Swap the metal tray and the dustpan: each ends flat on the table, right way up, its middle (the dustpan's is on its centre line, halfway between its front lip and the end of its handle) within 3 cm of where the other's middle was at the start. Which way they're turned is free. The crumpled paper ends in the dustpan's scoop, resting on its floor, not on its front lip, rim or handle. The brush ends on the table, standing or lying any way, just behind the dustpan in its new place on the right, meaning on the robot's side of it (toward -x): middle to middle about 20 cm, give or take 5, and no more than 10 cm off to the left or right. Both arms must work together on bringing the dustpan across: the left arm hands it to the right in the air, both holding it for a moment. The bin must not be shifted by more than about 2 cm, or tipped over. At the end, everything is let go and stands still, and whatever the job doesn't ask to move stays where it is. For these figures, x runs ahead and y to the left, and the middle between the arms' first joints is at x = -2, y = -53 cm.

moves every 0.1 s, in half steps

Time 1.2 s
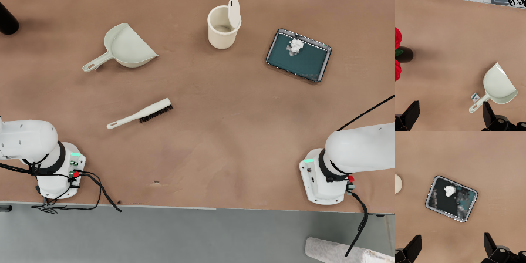C574 R629678424497600499600503500089e626625307 L356670445502600509600497509089e360626322

R507528495502504505460 L512526502498506499460
R516556488501506510460 L526554503497512496460
R517562486503508511460 L528558504497514496460
R520572481504510514460 L537570504498516495464
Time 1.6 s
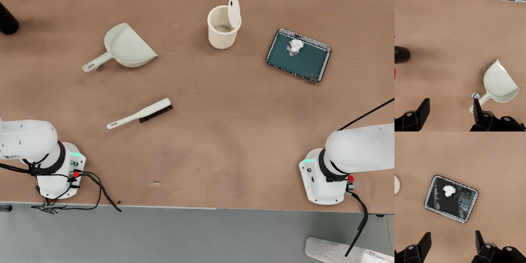C574 R632686424494600499600506497061e626625306 L358676445503600506600497506060e361626322

R517576477506510517468 L543574505498518495475
R516582475508510518478 L547580506499520493486
R518586471508510518487 L550586505499522493500
R518588471508510518500 L550588505499522493500
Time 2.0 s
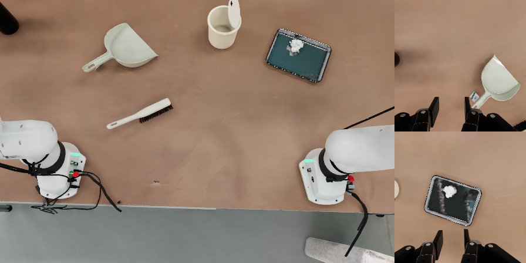C574 R635698421487599501599513491034e627624303 L363688446505600505600495496040e361626322

R518588471507510520500 L549588506498522492500
R517586473507510520500 L549588506498522492500
R519586474508510518500 L548586508498522492500
R518586476508510518500 L548586508498520492500
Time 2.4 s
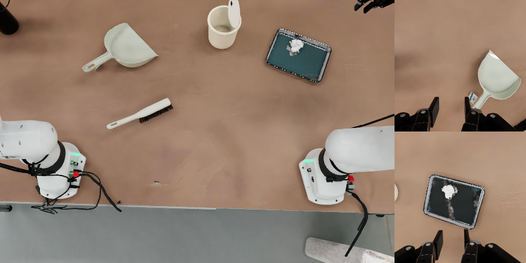C574 R639712418479598503597521485034e628624301 L370702446508600502599492486040e362627324

R518586476508510518500 L548586508499520493500
R518586476508510518500 L550586509499522493500
R519584478508510518500 L551586507498522492500
R521586479508510518500 L551586507498522492500
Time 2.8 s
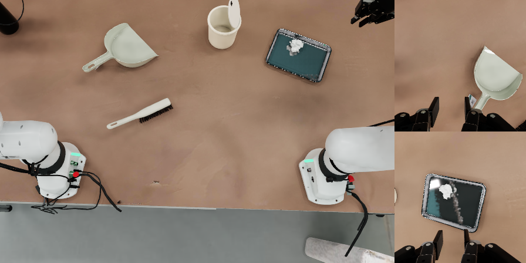C574 R642726414471595507593530481034e629624301 L376715447510599499597490477040e362628328

R521588482508510518500 L550586509498522492500
R524592486506512517500 L549586511498520492500
R525594488507512516500 L549588511498520492500
R525596488507512516500 L549588511498522492500
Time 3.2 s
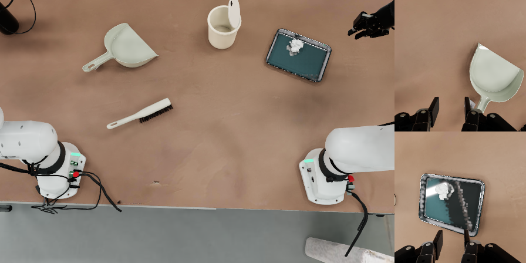C574 R645739411463592511589538476034e631625303 L382728447512599495594487467040e363630333

R525596488506510515500 L549588511498522492500
R526596489505510516500 L551586512498522492500
R528596490505510516500 L551586512499520490500
R530596491506512515500 L551586512499520490500
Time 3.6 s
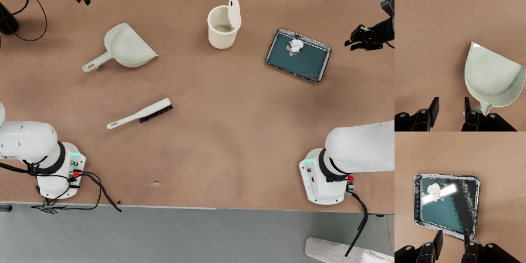C574 R648753408456589515584547472034e633626310 L388741448514599492589484458040e364633340

R530598491506512515500 L551588512498520492500
R529600493506512515500 L549590511498520492500
R527600492505510512500 L551588512498520492500
R519592499504508509500 L548586513498520492500
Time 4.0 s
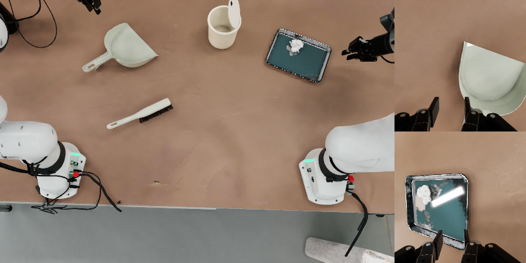C574 R651766405450584519578554468034e636628319 L394755448516598489584481450040e365638347

R510580503503506506500 L545580513498518492500
R504564509503504504500 L541570516499514493500
R504546514 L533552518501510494500
R500536521 L528542515500506496500
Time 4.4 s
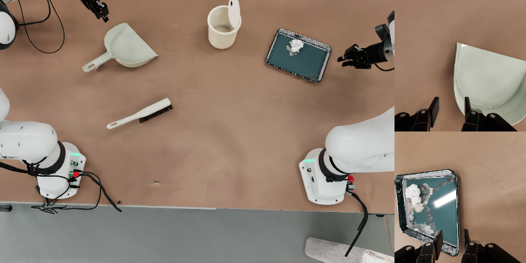C574 R651775404448583520576556466034e637631327 L398766447517598486581478445040e365642352

R496528523 L522534514500504496500
R495526522 L518528512
R496526520 L517526511
R498524520 L517522511
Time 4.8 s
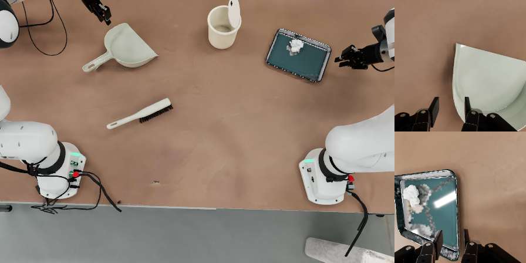C574 R649778405448583520576556466034e637633329 L399770447517598486580478444040e366644354

R498524520 L517522511
R499520518 L515516510
R502516517 L516518509
R503514515 L516518509
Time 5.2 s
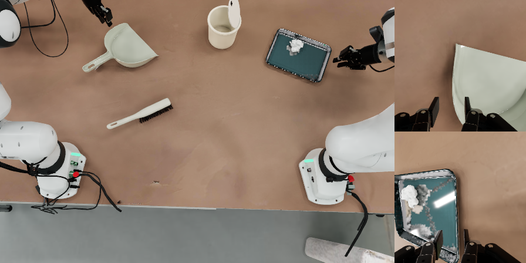C574 R648779405448583520576556466034e638633331 L400773447517597486580478444040e366645355

R505512516 L514514508
R505510516 L513510509
R505510516 L511506509
R502508513 L511502509
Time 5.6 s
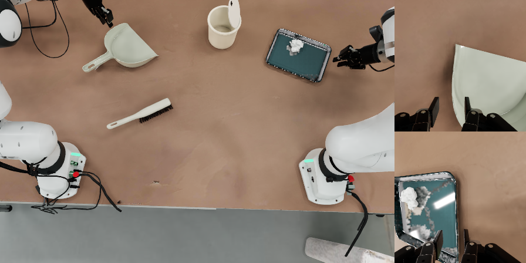C574 R649780406448583521576556467034e638634332 L400774447517597486580478444040e366645356

R502506508 L511502509
R501504503 L511502509
L510502508
L508502507
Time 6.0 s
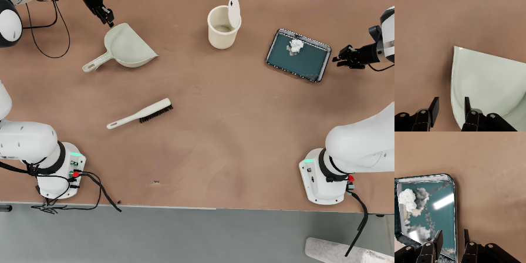C574 R649781407449583521576556467034e638634333 L401774448518597486579477444040e366646356

L503500506
L502500505
hold
hold
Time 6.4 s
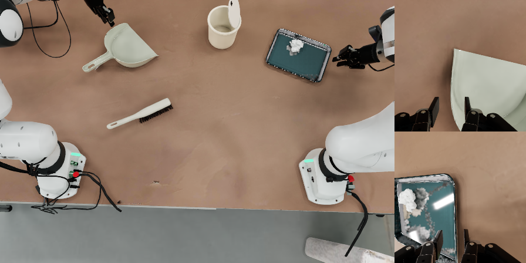C574 R649781407449583521576556467034e638634333 L402774449519597487579477443040e366646357

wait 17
L499504497
L499510497
L499514497
L501520498
L501524498500502500500
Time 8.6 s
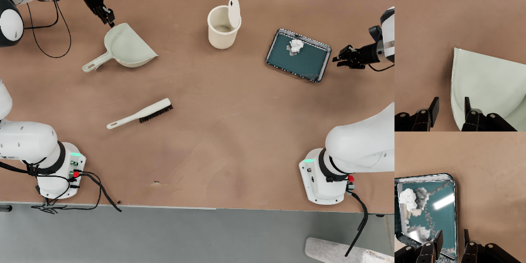C574 R649781407449583522576556467034e638634332 L402775448518597486579477444040e366646357

L501524498
R496506503 L502526501
R494510503 L501526503
R492512502 L502524505
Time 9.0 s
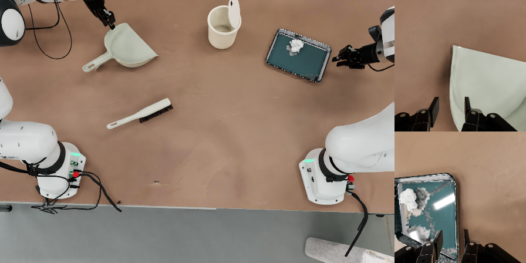C574 R648781407448583522576556467034e637634332 L402778447518597484579476443040e367647358

R491518504 L503526506
R491522504 L503526506
R493524505 L503526506
R493526505 L503526506
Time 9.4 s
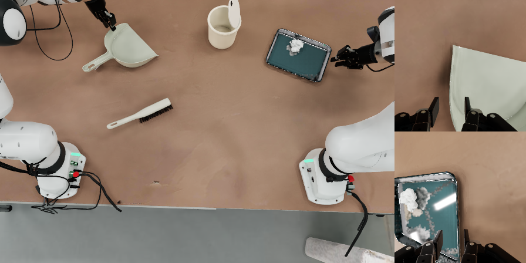C574 R647782407449583522576556466034e637634333 L402780447518597484579476443040e367648359

R492530507 L503528506
R492530507 L502526505
R492532507 L502526505
R491534509 L502526505
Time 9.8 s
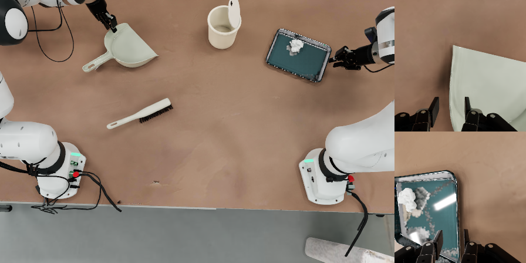C574 R646783407449583522576556466034e637635334 L403783447518597484579476443040e367650360

R492532510 L503524504
R492532510 L504526505
R491532511 L504526505
R493532512 L503526504
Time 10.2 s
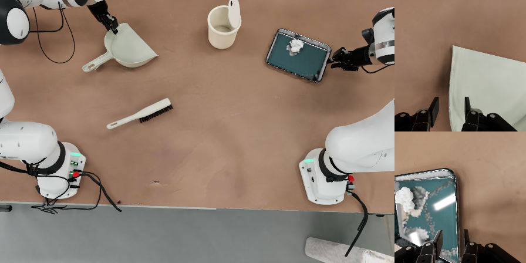C574 R644785407449583522576556466034e637636335 L403785446518597484579476443040e367651361

R493532512 L503524504
R492534514 L503522504
R494532515 L503520504
R493532517 L502516505506502501500
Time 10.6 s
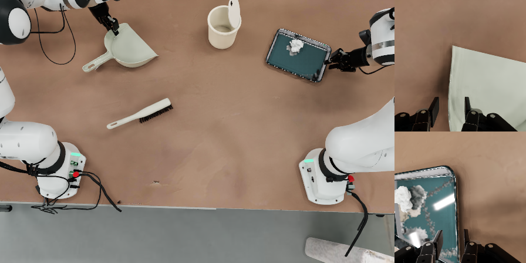C574 R643788407449583522576556466034e637637337 L404787446519597484579476443040e367652362

R494534519 L500512504506500501500
R494532519 L500510504
R497530519 L498510504
R498526515 L498510504
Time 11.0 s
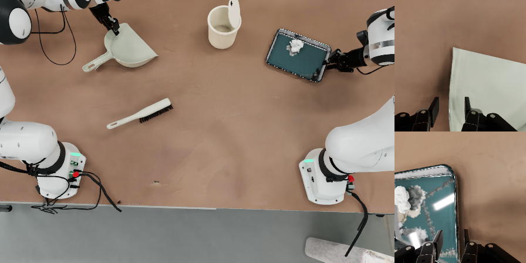C574 R641789408449583522576556466034e636638338 L404788447519597485579476443040e368652362

R500522516 L497508501
R501520514 L498506499
R501518514
R501518514
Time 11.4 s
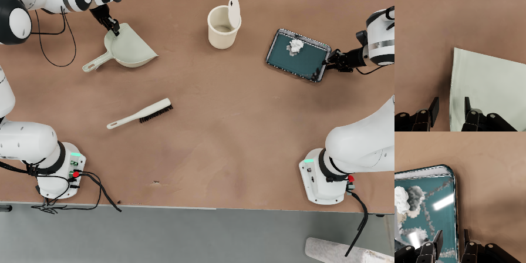C574 R641790408449583522576556466034e636638339 L404789447519597487579477443040e368652362

R502516513
R502514508
R504508505
R503504499
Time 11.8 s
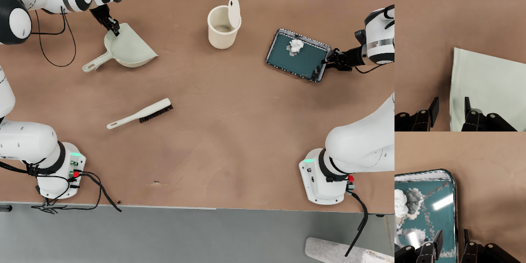C574 R641792410449583522576556467034e637639341 L404789447518597487579477443040e368652362

R502504496
R500500500 L500500500
hold
hold
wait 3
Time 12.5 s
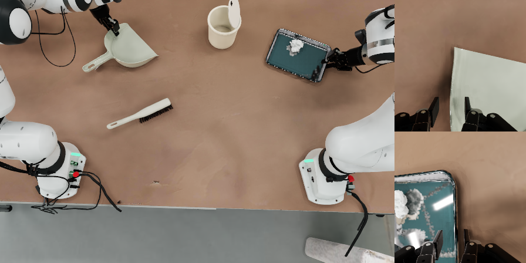C574 R641792410449583522576556467034e637639341 L403789447518597487579478443040e368652362

R501502498500500500466 L500500500500500500460
R501504498500500500466 L500500500500500500460
R502506496500500500469 L500500500500500500462
R504504500500500500479 L500500500500500500473
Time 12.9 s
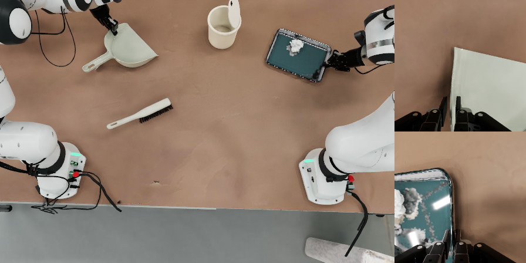C574 R642793410449583521576556467009e637640342 L403789447518597487579478442012e368652362

R504500502502502501488 L500500500500500500484
R503496504502502501494 L500500500500500500494
R501462503503502504494 L500466500500500500495
R501428503505500507494 L500432500500500500495
R482414488504498509494 L501402498
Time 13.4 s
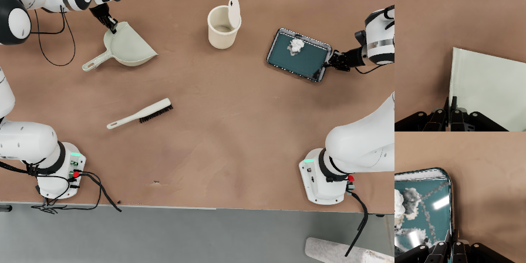C574 R642792410448583522576556467006e637640341 L404786448518598488579478442006e368650361

R458404472505494512494 L502382492
R439404457503494511494 L502378488
R419420439501492510494 L514390474496490500495
R406436430500490509494 L528402458496484500495
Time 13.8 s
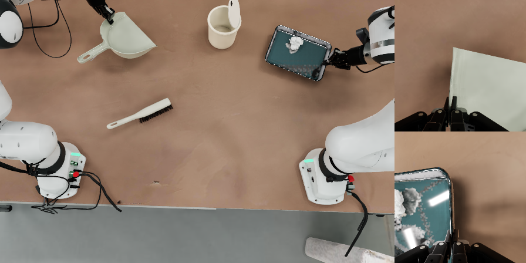C574 R637785407445581522575559471006e636635335 L405770448517598489579479443006e368644354

R399448426499488506494 L536416447496480498495
R396456427499488506494 L552438431495476497495
R399462431500488504494 L563454418495472497495
R405464436503490504494 L568466414495470497495
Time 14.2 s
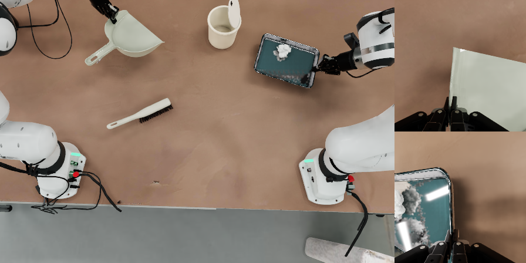C574 R623783398441580515576560475006e632632329 L412762441518598490585479451006e369638347

R405466441504490502494 L572474414497466496495
R406468443506490501494 L571478416499466497495
R406468446506490501494 L568480419499466497495
R404468450506490501494 L567478420499464497495
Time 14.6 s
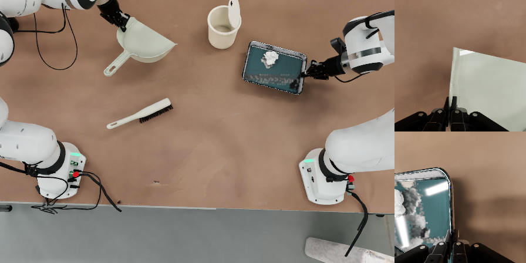C574 R609783391440579512577561480006e628630325 L423761430519598491591479465006e372634340

R405470452506490501494 L566478422500464496495
R405470457506488501494 L566478422502464496495
R404472463505488503494 L566478422502464496495
R404472467505488503494 L568478423502464496495
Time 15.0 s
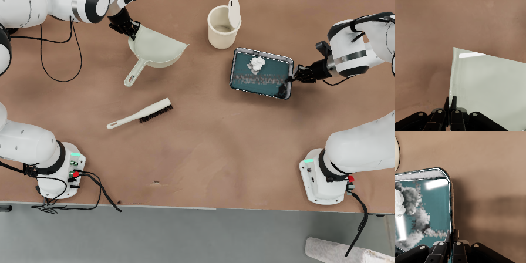C574 R595782386439578508577562485006e624629322 L434760420520598495596479480006e374631333

R404474472506490501494 L567478425500464496495
R404476479506490501494 L567478425499464497495
R405476486504488500494 L566478427499464497495
R406478492504488502494 L565478428500464496495
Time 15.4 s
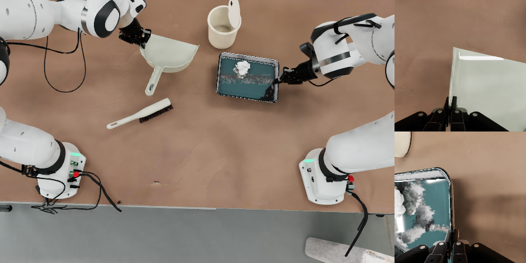C574 R580781383438578504578562491006e620629322 L445758409521598498598479495006e376629327

R405478507504490500494 L565480428502464496495
R405482519503492499494 L565480428502464496495
R405486523501492498494 L565480428501466498495
R408500527499492497494 L564480430501466498495
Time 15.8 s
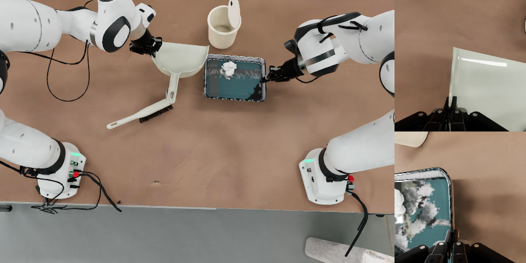C574 R566780385438578501578562498006e616629323 L456757398522598502597478511006e378627322

R412510531498494495494 L562480434501466498495
R417520534499494493494 L560480437503466499495
R442530527498496495494 L560482437503466499495
R464536519 L563482436503466499495
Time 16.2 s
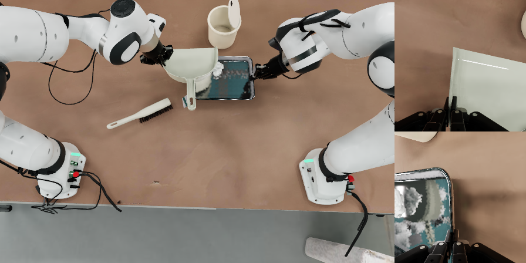C574 R555783388440580498580560502006e612633329 L466756388521598505594478526006e379627318

R483540514 L563482436503466499495
R493534512 L561482440503466499495
R496524511 L557482447501470498495
R496514511 L549482456502474496495
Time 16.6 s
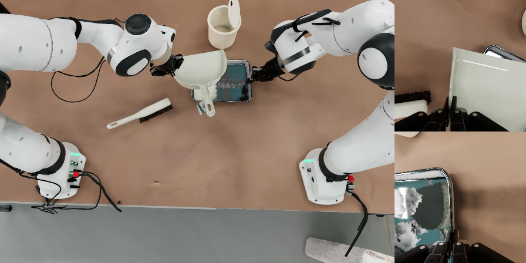C574 R554790388441580497580559500006e610636336 L475755378519598508589479539006e381627316

R496506511 L542482469502476496495
R496498511 L537484479502480496495
R496496511 L534484484501484498495
R497492510 L529486489501486498495
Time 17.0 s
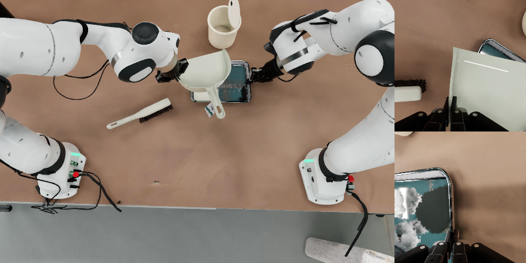C574 R554792388441580497580559500006e610638338 L480754373519598511586478547006e382627315

R497492510 L528488490501488498495
R498490508 L525490491501490498495
R498490508 L525490491498490499495
R498490508 L525492491498492499495
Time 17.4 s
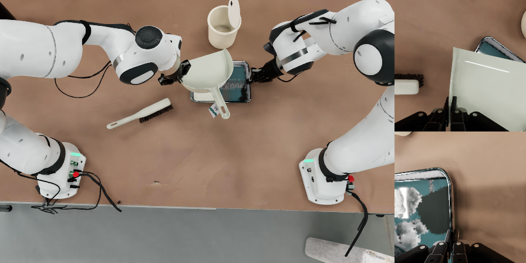C574 R554793388440580497580560500006e609638339 L482753371519597512584477550006e382627315

R498490508 L523492495498492499495
R498490508 L520494497500494500495
R499490506 L517496498
R499490506 L516496500
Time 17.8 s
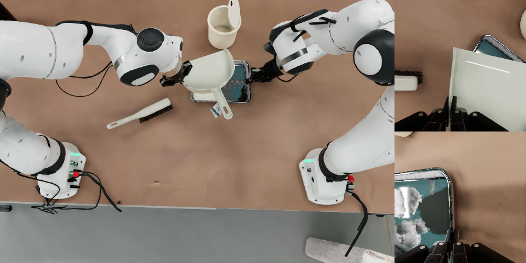C574 R554793389440580497580560500006e609638339 L483753370519597513583477551006e383627314

R499490506 L515496502
R498490504 L514496503
R499490502 L512498502
R500492500 L512498502
